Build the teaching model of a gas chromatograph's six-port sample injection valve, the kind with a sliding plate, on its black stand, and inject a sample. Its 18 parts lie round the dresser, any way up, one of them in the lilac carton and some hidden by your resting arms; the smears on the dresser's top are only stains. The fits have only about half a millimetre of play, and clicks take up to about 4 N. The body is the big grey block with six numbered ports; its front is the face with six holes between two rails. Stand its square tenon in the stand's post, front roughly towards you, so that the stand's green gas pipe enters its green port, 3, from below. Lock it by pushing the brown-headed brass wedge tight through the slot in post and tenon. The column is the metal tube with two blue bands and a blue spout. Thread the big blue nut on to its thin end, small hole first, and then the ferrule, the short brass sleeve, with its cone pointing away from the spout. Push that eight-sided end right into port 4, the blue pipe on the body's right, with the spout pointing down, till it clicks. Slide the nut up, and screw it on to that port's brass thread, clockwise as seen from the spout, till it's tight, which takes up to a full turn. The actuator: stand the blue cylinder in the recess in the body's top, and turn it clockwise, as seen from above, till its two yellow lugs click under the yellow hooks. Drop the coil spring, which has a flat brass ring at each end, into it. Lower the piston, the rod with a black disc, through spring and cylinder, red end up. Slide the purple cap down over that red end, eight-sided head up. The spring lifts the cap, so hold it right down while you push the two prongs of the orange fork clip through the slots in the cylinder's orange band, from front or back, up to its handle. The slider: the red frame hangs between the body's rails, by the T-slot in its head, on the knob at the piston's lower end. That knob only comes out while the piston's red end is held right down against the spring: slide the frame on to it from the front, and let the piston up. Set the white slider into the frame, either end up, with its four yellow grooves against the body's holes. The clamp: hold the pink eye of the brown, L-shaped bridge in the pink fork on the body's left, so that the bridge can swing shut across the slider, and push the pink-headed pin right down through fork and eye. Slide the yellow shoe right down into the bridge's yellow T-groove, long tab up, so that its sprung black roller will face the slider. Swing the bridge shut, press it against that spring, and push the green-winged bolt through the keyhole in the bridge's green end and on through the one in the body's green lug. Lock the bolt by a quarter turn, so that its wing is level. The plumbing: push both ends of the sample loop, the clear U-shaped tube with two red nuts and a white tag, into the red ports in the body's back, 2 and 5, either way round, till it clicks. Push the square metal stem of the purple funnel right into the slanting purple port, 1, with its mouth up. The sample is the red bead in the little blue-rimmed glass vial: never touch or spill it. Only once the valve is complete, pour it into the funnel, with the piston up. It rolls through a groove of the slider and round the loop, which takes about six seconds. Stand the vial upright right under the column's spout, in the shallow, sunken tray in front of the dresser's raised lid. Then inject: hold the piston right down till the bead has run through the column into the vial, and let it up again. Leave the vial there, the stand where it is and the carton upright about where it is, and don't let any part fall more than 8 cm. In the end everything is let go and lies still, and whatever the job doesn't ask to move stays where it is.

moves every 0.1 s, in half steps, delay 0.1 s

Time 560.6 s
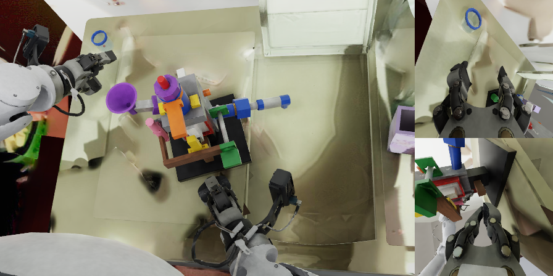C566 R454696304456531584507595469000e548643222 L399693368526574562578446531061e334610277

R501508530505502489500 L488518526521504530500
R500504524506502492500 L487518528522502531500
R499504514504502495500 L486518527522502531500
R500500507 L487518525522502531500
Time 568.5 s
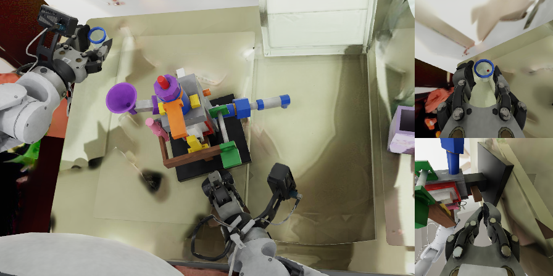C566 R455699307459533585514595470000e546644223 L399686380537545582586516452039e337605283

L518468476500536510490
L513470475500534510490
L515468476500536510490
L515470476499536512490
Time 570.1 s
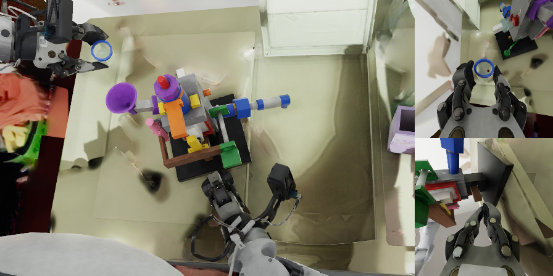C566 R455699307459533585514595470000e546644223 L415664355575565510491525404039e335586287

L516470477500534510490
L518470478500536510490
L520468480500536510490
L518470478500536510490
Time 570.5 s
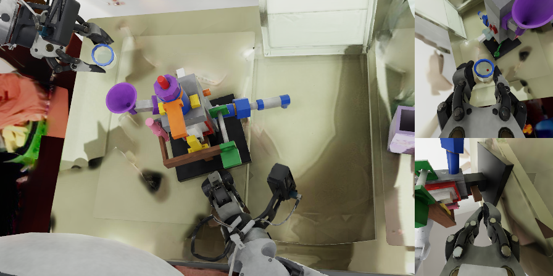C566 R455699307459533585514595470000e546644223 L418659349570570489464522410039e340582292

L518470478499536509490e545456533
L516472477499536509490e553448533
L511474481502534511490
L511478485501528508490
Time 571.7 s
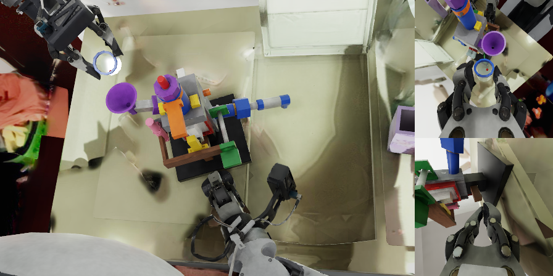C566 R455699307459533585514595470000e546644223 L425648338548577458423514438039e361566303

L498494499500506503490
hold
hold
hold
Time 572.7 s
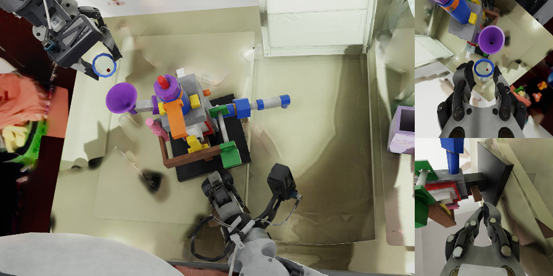C566 R455699307459533585514595470000e546644223 L424648338538589474420518443039e359556299

L502492487534502517490
L503494485534502515490
L503494485532502513490
L506492485532502513490e516450475
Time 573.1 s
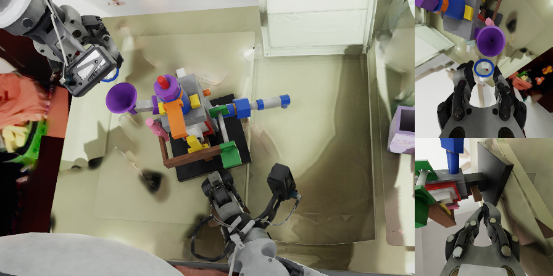C566 R455699307459533585514595470000e546644223 L425647337527596498417522449039e358545293

L505494489534502515490e526448477
L498496489533502519490
L501498488533500516490
L505498486533502516490
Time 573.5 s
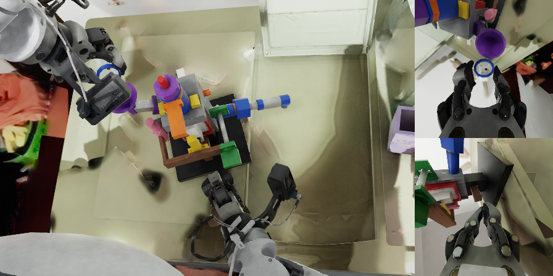C566 R455699307459533585514595470000e546644223 L425646336517596522415525454039e362537289

L505498484533502516490
L505498486529502514490
L502500487525502513490
L503498490525502513490
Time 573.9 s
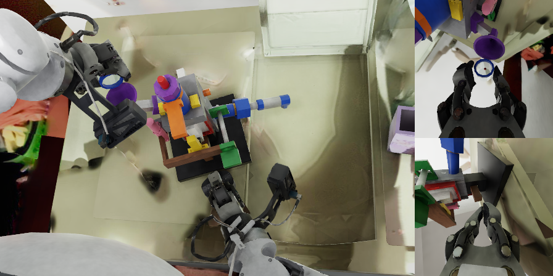C566 R455699307459533585514595470000e546644223 L426646335507590544412526460039e369533289

L504496488525502513490
L504496488525502513490e539504511
L504498488525502513490e541508515
L505502486523502512490
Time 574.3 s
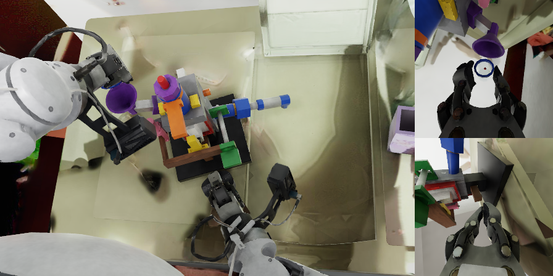C566 R455699307459533585514595470000e546644223 L426644334499579561410525465039e378533290

L505502486523504512490
L505500486523502512490
L503502485523502512490
L505502486523502512490
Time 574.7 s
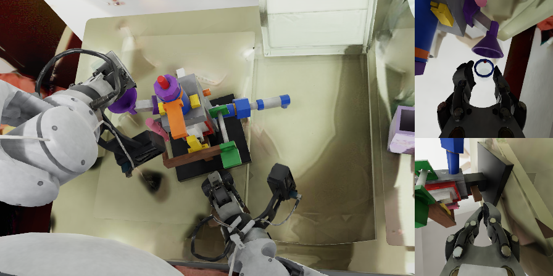C566 R455699307459533585514595470000e546644223 L427644333493566575408524470039e389535292

L502502487524502515490
L504504491513502509490
L504504495e529498491
Le514492491
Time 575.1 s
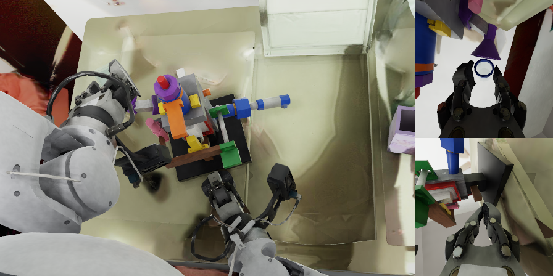C566 R455699307459533585514595470000e546644223 L427644331490556582406521474039e400539294

L500496503
hold
hold
hold
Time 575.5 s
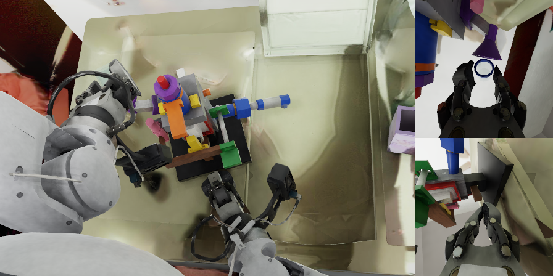C566 R455699307459533585514595470000e546644223 L427644331490556582406521474039e402538293

hold
hold
hold
hold
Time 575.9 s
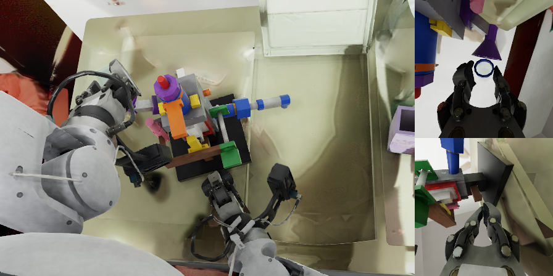C566 R455699307459533585514595470000e546644223 L427644331490556582406521474039e402538293

hold
hold
hold
hold
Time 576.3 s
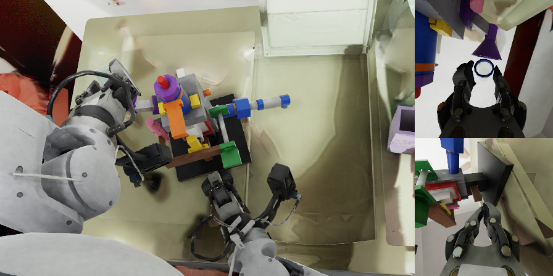C566 R455699307459533585514595470000e546644223 L427644331490556582406521474039e402538293

hold
hold
hold
hold
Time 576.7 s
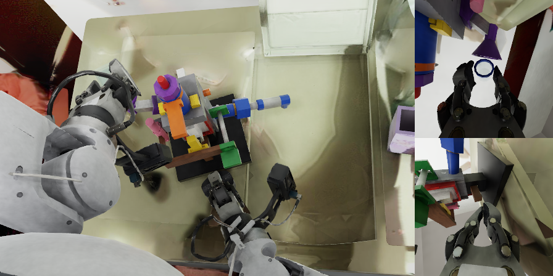C566 R455699307459533585514595470000e546644223 L427644331490556582406521474039e402538293

hold
hold
hold
hold
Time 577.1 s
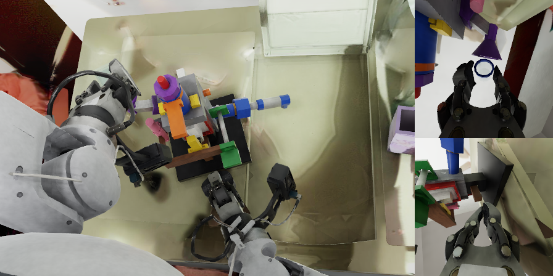C566 R455699307459533585514595470000e546644223 L427644331490556582406521474039e402538293

hold
hold
hold
hold
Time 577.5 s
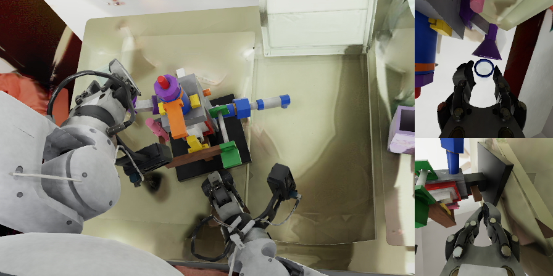C566 R455699307459533585514595470000e546644223 L427644331490556582406521474039e402538293

hold
hold
hold
hold
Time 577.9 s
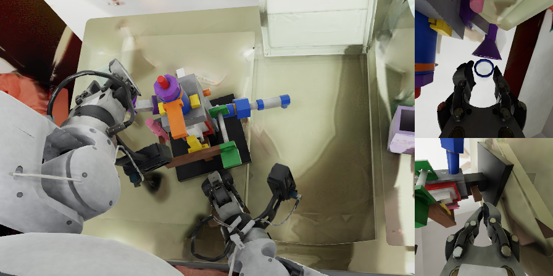C566 R455699307459533585514595470000e546644223 L427644331490556582406521474039e402538293

hold
hold
hold
hold
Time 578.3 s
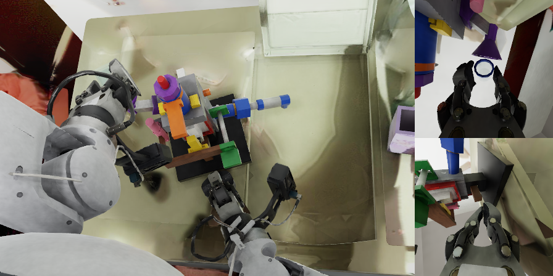C566 R455699307459533585514595470000e546644223 L427644331490556582406521474039e400537292

hold
L489476502486498492490
L479450505473496483490
L457454511475490477490
L438478507478486476490
L447496501483490485490
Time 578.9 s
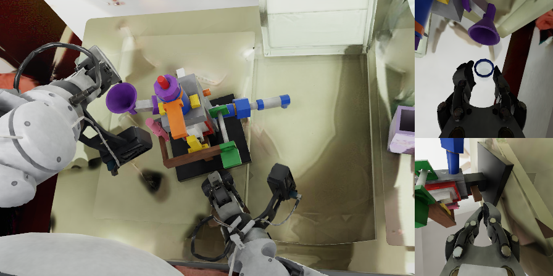C566 R455699307459533585514595470000e546644223 L421638332494570571410526466039e381529287

L447496501485490487490
L436498500478488482490
L448496504485488484490e405514468
L448496504485488484490e405522464
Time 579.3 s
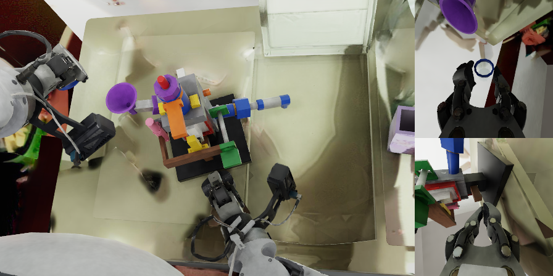C566 R455699307459533585514595470000e546644223 L410637333497579561416531456039e361528280

L438500500478488482490
L449496505486488485490
L451494506486488482490
L439496503480486480490
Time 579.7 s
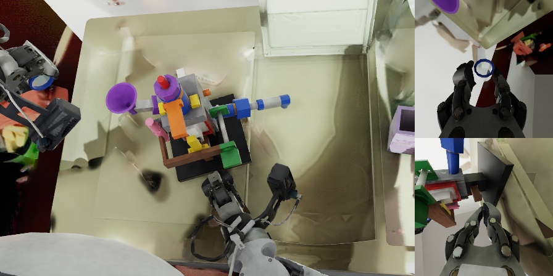C566 R455699307459533585514595470000e546644223 L399637333501586551422533446039e345533272

L450494508486486485490
L451494506485488484490e448534460
L439496503480488480490e445540453
L451494509487488483490
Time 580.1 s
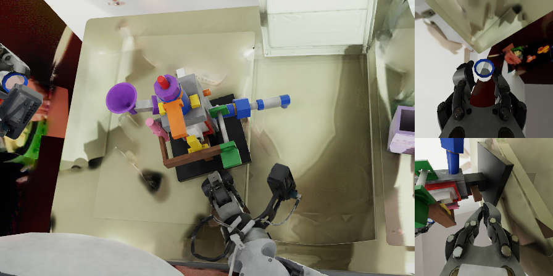C566 R455699307459533585514595470000e546644223 L388637333508592538431533436039e333539263

L460502503486488482490
L459508495479486478490e486506478
L469518492480480473490e495500484
L481526489484480474490
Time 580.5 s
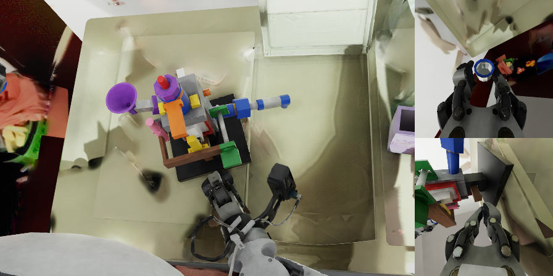C566 R455699307459533585514595470000e546644223 L380637332519594527443533425039e327543257

L509540477484480471490
L530548472486478468490e488522503
L542552466488480472490e491522506
L544554460488484476490
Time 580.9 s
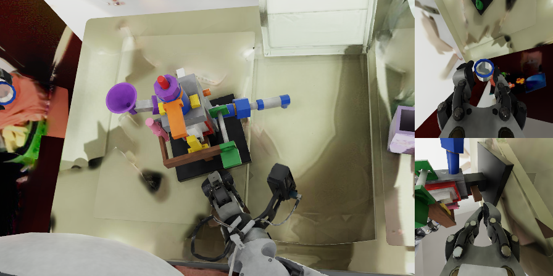C566 R455699307459533585514595470000e546644223 L382645329535591523463536415039e325548256

L541542468492488480490
L539542469492488480490
L546546467492486477490
L541542468492488480490
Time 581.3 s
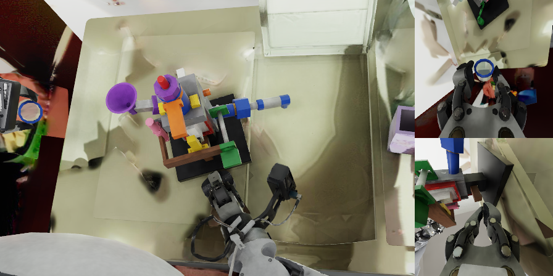C566 R455699307459533585514595470000e546644223 L390654323546586523477536410039e322555257

L543540467492488480490
L548544468492484477490
L542540469491488479490
L541542468491488479490
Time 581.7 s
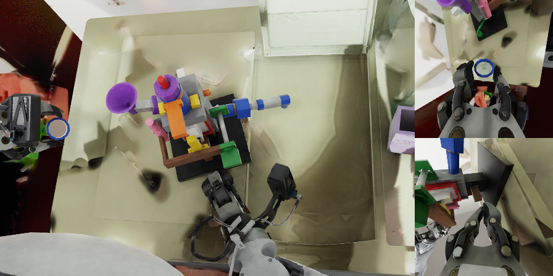C566 R455699307459533585514595470000e546644223 L399662318556579524492534406039e319564258

L547544470493484475490
L539542467492488480490
L540544462490490480490
L545546466489486477490
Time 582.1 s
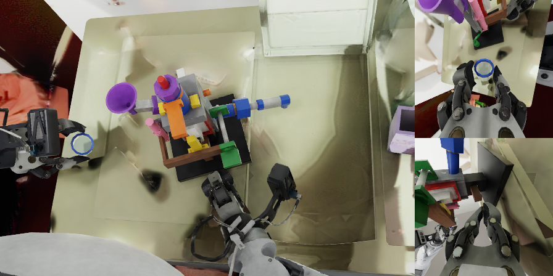C566 R455699307459533585514595470000e546644223 L407669314565571528507531405039e319570263

L537544465490488483490
L539546464491488481490
L545546466492486477490
L536546464491490481490
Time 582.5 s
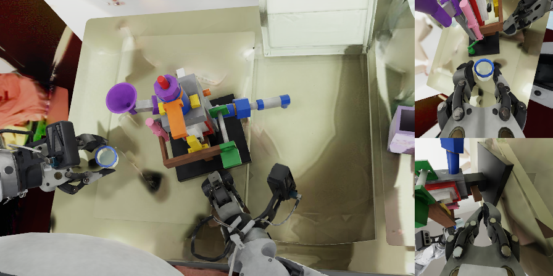C566 R455699307459533585514595470000e546644223 L416677309572562532521524405039e324575273

L537544465491488481490
L543546467492484477490
L540542465491490481490
L537544465491490481490
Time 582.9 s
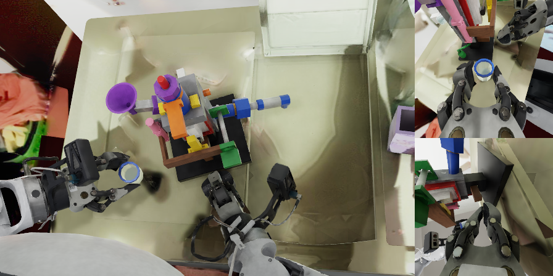C566 R455699307459533585514595470000e546644223 L423686303577552537534516407039e329587281

L542542473494486478490e524582505
L539544467491488481490e521582495
L528538476493490485490
L518532486497494490490
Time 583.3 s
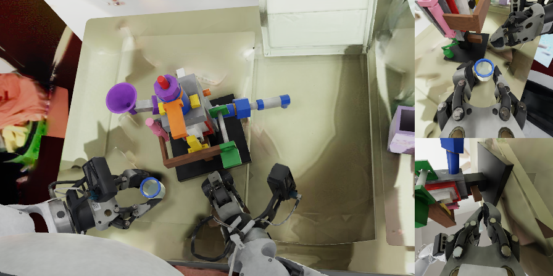C566 R455699307459533585514595470000e546644223 L431694298580544541543506410039e334601282

L513528489497496493490
L510522493499496494490
L507518493
L506514495498498496490
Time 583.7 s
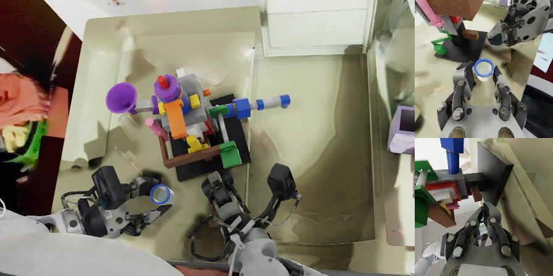C566 R455699307459533585514595470000e546644223 L433699297581541543546503411039e337608282

L508510496
L506512495500498497490
L506512495501496496490
L505510496
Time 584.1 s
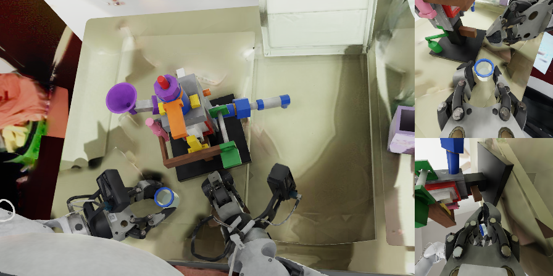C566 R455699307459533585514595470000e546644223 L434702296581539544547501412039e339611282

L504504498
hold
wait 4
L498504499
L498510499498500499490
